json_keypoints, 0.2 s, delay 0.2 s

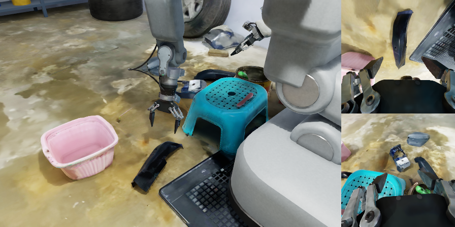R 398 -251 309, 65 26 -71, 37 -93 0, 83. L 315 272 151, -15 28 -95, -94 -35 4, 101. Camera -265 746 778, 61 -54 -59, -66 -75 0
{"right": {"points": [319.9, -282.4, 394.3, 378.9, -203.3, 308.8, 417.3, -299.1, 308.9]}, "left": {"points": [332.2, 238.1, 265.0, 257.9, 250.8, 153.7, 371.2, 293.2, 148.8]}}

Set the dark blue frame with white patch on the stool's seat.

{"right": {"points": [375.4, -251.7, 363.2, 426.2, -178.7, 270.2, 464.5, -263.4, 271.1]}, "left": {"points": [331.9, 239.0, 266.0, 257.3, 251.7, 154.8, 370.8, 294.1, 149.7]}}
